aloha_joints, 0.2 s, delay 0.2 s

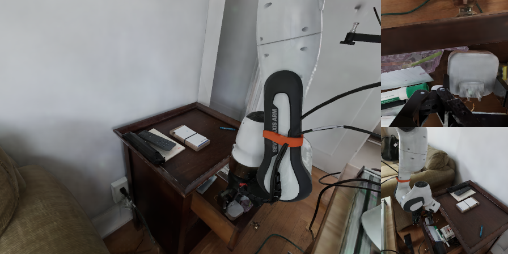R joints 10 50 -2 -148 -5 201 22, 337 55 -82, 2 1 -100, 15 99 1, 60. Camera 182 462 451, 58 -63 -52, -70 -71 9
[0.182, 0.881, -0.035, -2.591, -0.085, 3.503, 0.385, 0.68]

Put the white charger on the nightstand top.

[0.148, 0.476, -0.018, -2.776, -0.094, 3.265, 0.369, 0.23]
